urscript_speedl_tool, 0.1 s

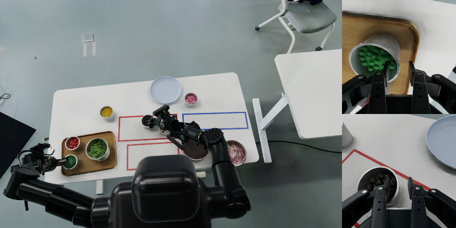R -122 1248 533, -46 71 53, 82 11 56, 35. L -603 1246 266, 5 97 23, -96 11 -25, 34. Camera 1313, -2 91 40, 100 2 0

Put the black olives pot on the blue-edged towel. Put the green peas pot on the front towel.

speedl(in_tool([0.005, 0.000, -0.005, 0.00, 0.00, 0.00]), a=5) # right
rq_move(255) # right
speedl(in_tool([-0.004, 0.002, -0.004, 0.02, 0.00, 0.04]), a=5) # left
rq_move(255) # left
